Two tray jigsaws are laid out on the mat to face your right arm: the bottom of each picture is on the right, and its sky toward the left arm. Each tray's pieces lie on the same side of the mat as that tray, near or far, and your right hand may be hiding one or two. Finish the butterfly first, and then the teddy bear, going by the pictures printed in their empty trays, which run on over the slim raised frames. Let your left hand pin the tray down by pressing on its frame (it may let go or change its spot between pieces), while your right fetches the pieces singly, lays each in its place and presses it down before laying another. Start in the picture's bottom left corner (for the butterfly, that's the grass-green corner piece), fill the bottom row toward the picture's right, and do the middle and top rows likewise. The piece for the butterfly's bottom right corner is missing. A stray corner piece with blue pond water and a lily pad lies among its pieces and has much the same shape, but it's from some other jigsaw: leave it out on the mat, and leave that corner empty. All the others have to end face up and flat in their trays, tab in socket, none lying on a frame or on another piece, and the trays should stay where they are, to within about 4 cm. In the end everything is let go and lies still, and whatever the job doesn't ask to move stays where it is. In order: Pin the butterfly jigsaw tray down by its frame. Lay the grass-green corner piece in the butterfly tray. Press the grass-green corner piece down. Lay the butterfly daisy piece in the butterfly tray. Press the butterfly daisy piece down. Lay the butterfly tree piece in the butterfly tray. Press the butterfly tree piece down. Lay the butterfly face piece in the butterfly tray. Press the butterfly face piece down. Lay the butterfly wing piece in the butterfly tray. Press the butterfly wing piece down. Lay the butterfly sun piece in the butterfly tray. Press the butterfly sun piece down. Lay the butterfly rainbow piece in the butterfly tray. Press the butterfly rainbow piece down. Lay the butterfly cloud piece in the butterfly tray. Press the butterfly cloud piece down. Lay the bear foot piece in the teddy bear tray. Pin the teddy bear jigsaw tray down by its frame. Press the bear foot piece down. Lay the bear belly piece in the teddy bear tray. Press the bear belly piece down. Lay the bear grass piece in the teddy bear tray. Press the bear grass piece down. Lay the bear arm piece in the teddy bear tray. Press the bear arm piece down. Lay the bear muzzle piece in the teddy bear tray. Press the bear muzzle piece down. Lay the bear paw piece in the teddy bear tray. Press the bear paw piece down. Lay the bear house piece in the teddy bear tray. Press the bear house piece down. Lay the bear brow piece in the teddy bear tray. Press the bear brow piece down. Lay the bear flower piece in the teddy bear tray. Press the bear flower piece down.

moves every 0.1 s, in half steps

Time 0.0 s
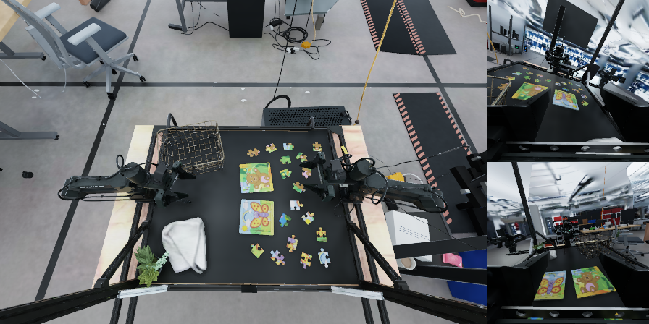C566 R550678316400491503501517599080 L450679307599498487487463408080

R487510479494496487500 L514504486504500503489
R477520456487492473500 L531508472509502507489
R459538424478490452492 L557522471515502508470
R470530447484496466492 L548524484513502507475
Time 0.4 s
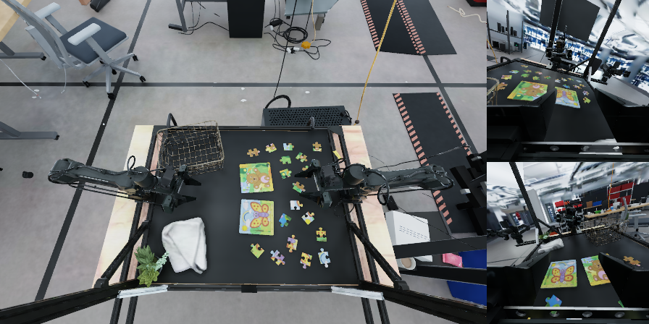C566 R545683306401513497501527596075 L457682302599504486488469406054

R466532434481496458495 L558532483513504509485
R477526456488496469500 L545530489509502509500
R466532432483498458494 L561536489515504508476
R452552415479502440494 L583558490520506514476
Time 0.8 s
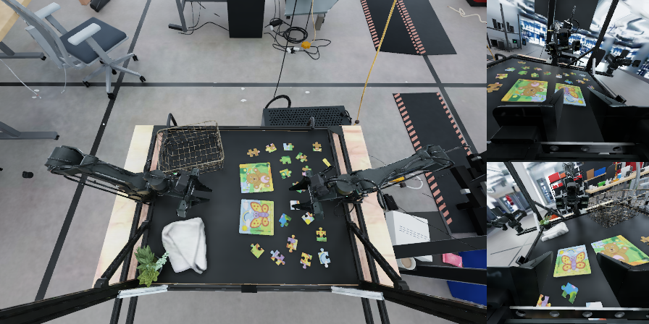C566 R539689293408540492508536593069 L469691300598514484488477403031

R442556388473506429490 L598566490524510513463
R445564394477510424493 L596568493522510515476
R445562392481516426493 L593578499522510517488
R445564394485520425500 L591580503522512515500
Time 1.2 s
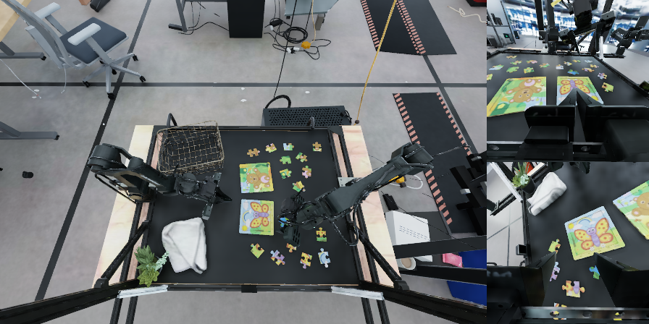C566 R528702272440579491537538585060 L488706299594528480482491402000

R449568395491524425500 L578574511522512512500
R450570399495526426500 L562570513518510512500
R457568412500526436500 L536556518513506509500
R465566426505524443500 L518538516509506507500
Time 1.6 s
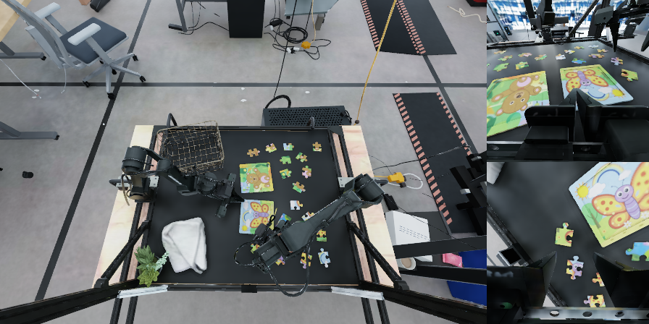C566 R519716253483598497564514575059 L498718302590536478476500403000

R480556454505518459500 L505520509504504503500
R491544477505512471500 L502506502
R495520491503506488500
R500506498
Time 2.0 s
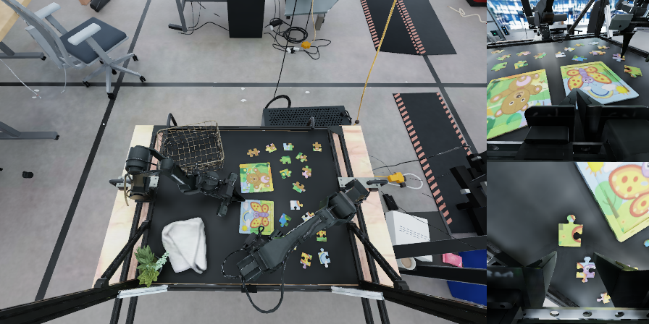C566 R517724248500600500571500570059 L499720302590537477475501403000

hold
hold
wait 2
L500504502
L498506504
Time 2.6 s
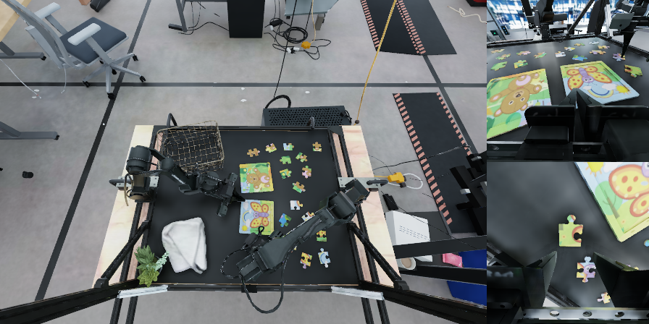C566 R517724248500600500571500570059 L499720303590538477475501403000

L497510504
L496508502
L496510502
L496510502
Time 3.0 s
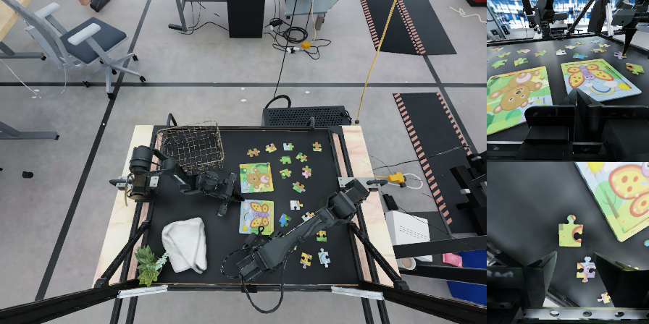C566 R517724248500600500571500570059 L498722303590538477475500403000

L496510502500502498500
L497510504
L496508502
L497508504
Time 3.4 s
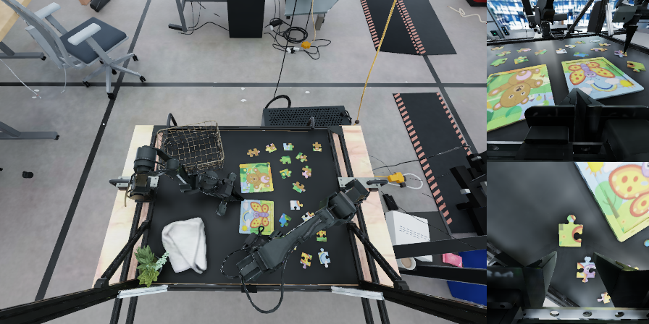C566 R517724248500600500571500570059 L497723304590537476475500403000

L496510502
L498508502
L498510502
L498510500
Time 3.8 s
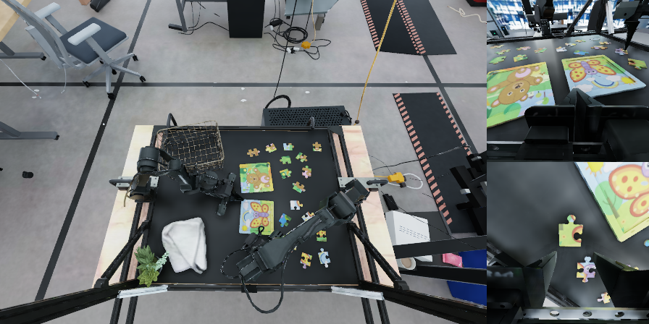C566 R517724248500600500571500570059 L497725304590537476474500403000

L500508500
L500508500
L500508500
L500508500
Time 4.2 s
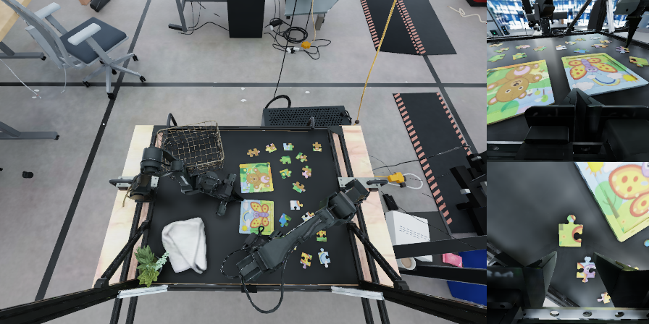C566 R517724248500600500571500570059 L497727305590536476475500403000

L500506500
L500508500
L500500500
hold
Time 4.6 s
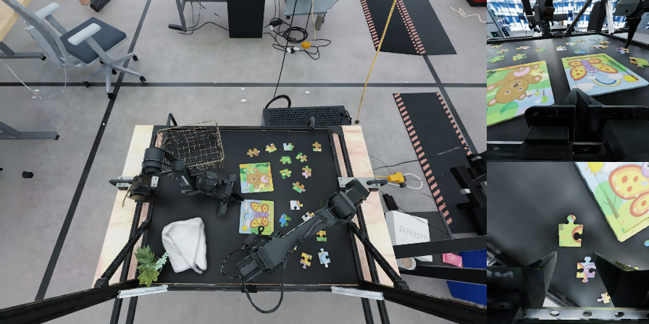C566 R517724248500600500571500570059 L497727305590536476474501403000

hold
hold
L500506500
L500506498
hold
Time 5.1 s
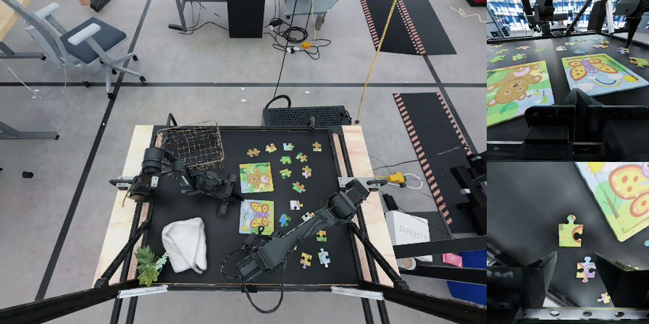C566 R517724248500600500571500570059 L497727304590536476474501403000

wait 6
R498504500
R494508501
R492508503
R492508503500502500500
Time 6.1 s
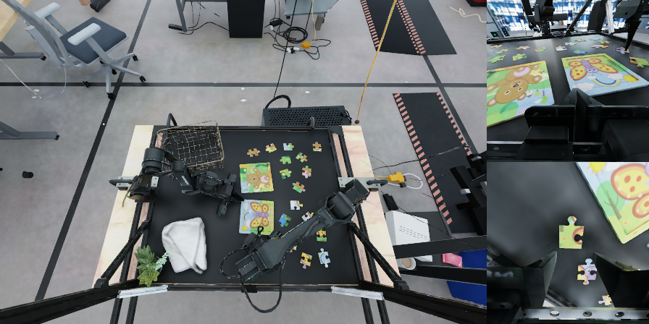C566 R516725248500600501571499570059 L497727304590536476474501403000

R492508503
R492508503
R492506501498502502500
R492506501
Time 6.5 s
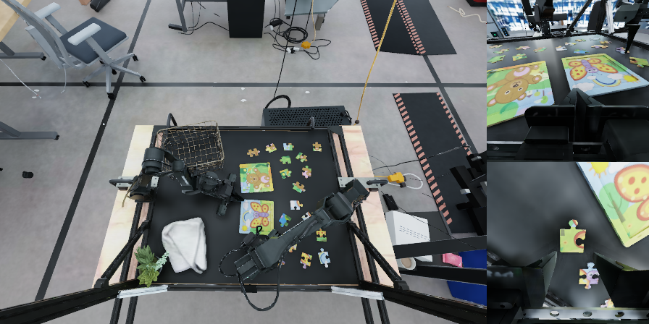C566 R515727249500600500572500569059 L497727304590536476474501403000

R494506501
R492506501500502500500
R494508503
R492508503
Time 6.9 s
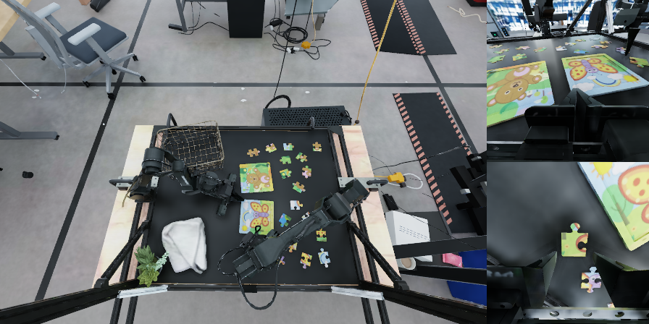C566 R514728249500600500573500569059 L497727304590536476474501403000

R496506502
R498508500
R500508498
R498506500
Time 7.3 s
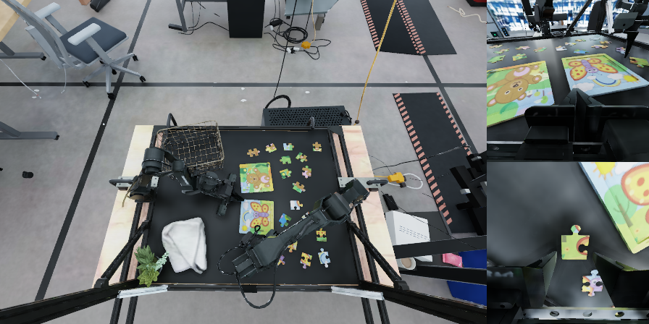C566 R513729249500600500573500568059 L497727304590536476474501403000

R500508500
R500506500
R500500500
hold
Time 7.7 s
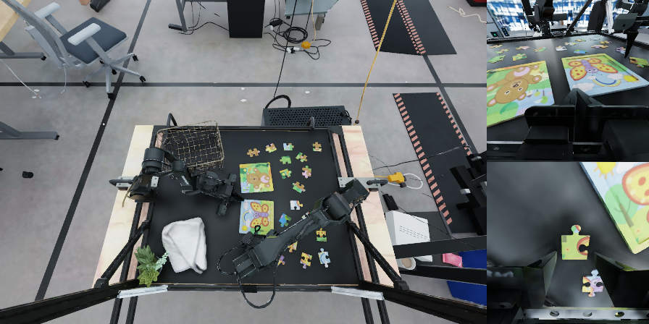C566 R513729249499600500573500568058 L497727304590536476474501403000

hold
hold
R500502500500500500477
R500502500500500500477
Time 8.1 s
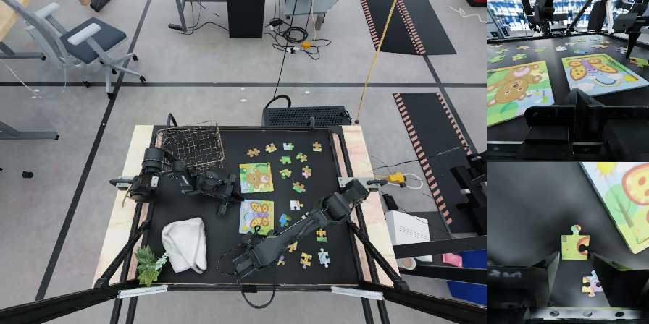C566 R513729249500600500573500568045 L497727304590536476474501403000

R500500500500500500486
hold
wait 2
R500482500500500500506
R500464500
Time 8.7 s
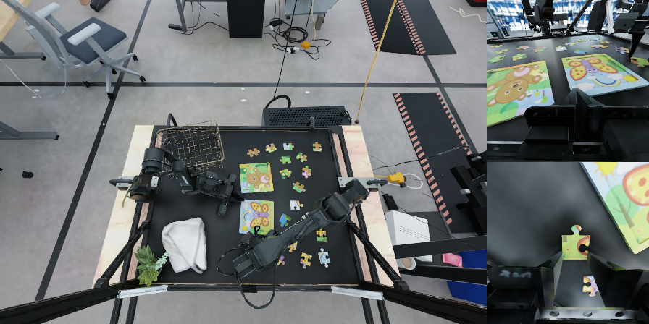C566 R513728249499600500573500568040 L497727304590536476474501403000

R498472498
R500486500
hold
hold
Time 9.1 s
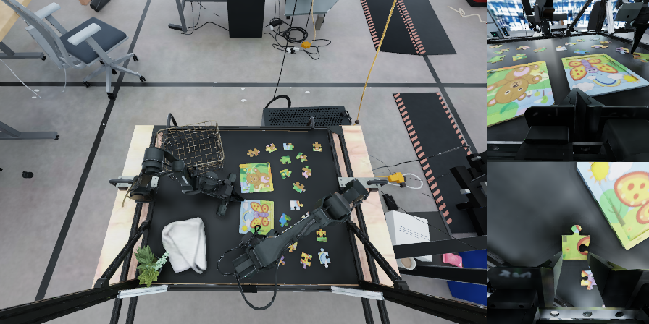C566 R513726249500600500573500568040 L497727304590536476474501403000

R498496498
hold
R498496500
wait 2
R508490517500484500500
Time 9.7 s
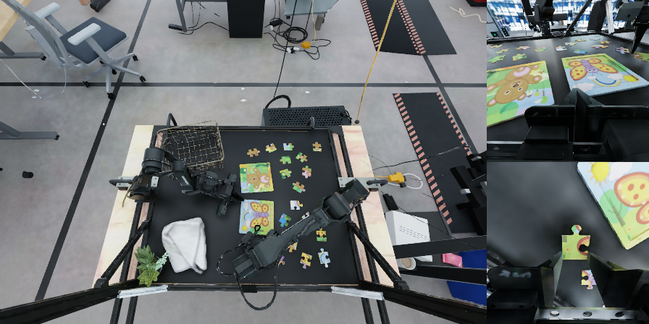C566 R513726249500600500573500568040 L497727304590536476474501403000

R516482536502468500500
R529486571502442502500
R540494598502426502500
R542506600502426502500
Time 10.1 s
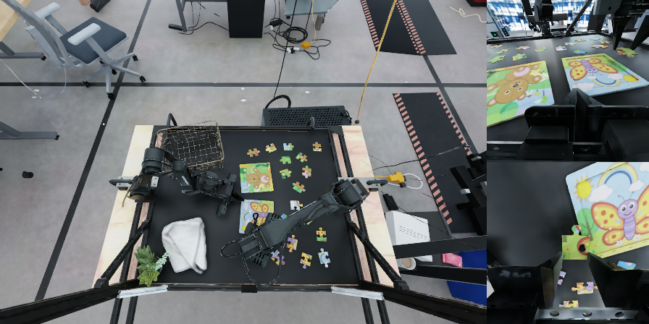C566 R520723264500600500538501592040 L497727304590536476474501403000

R537512586502434502500
R525518555502454500500
R514520535502468500500
R506514513500486502500
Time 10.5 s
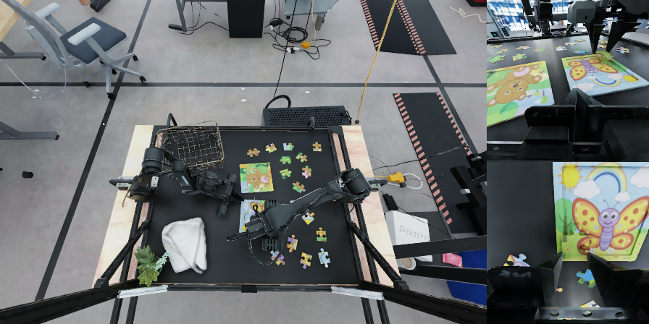C566 R525726275500600499509501600040 L497727304590536476474501403000

R500510504
hold
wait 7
R500504500
R500508500500504500500
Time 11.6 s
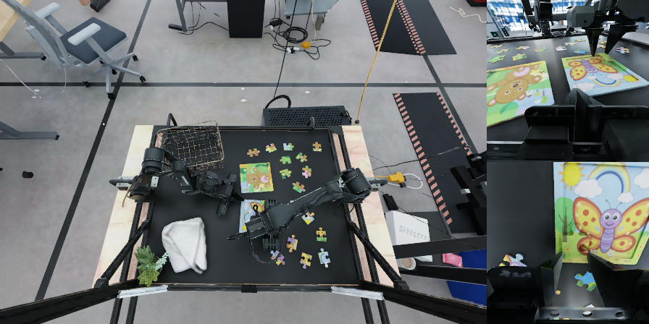C566 R525727275499600499509501600040 L497727304590536476474501403000

R500506500
hold
hold
hold
hold
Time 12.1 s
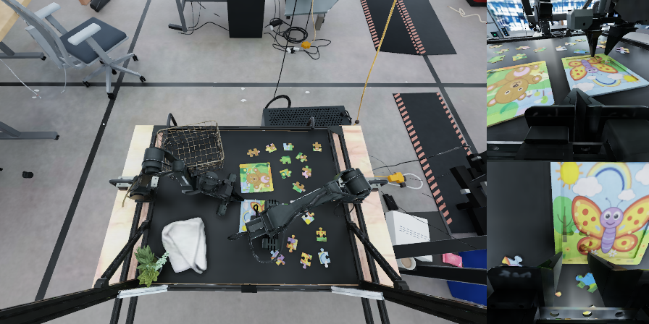C566 R525728275499600499511501599040 L497727304590536476474501403000

R498500500500500502514
R500500502500502500507
R500494500
R500490500
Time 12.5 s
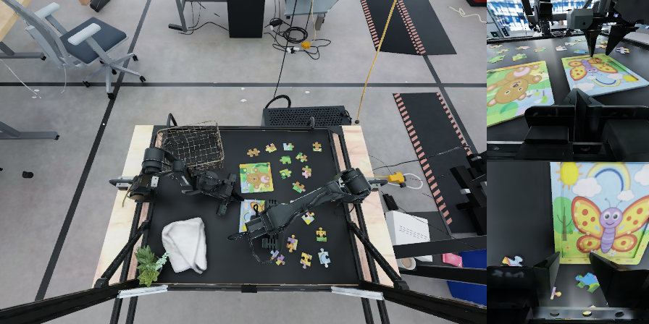C566 R525727275499600499511501599047 L497727304590536476474501403000

R490492501500500500475
R482496502500500500475
R480502502500500500469
R482508500500500500482
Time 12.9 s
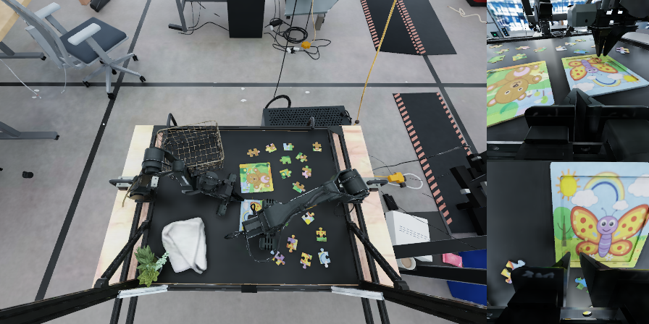C566 R522726275499600499511501599015 L497727304590536476474501403000

R492512501500500500491
R502514502
R504510502
hold
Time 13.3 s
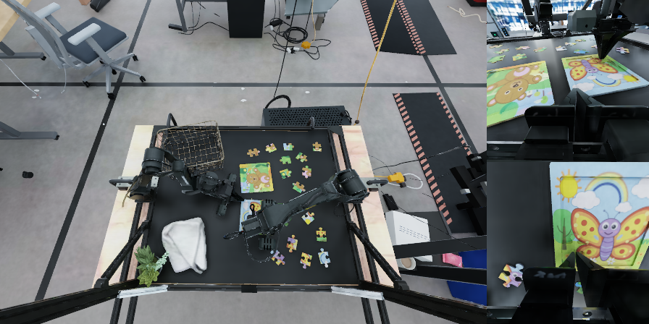C566 R521728275498600499511501599003 L497727304590536476474501403000

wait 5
R500496500
R500488500
R509480495500478500511
R521472487500458502511
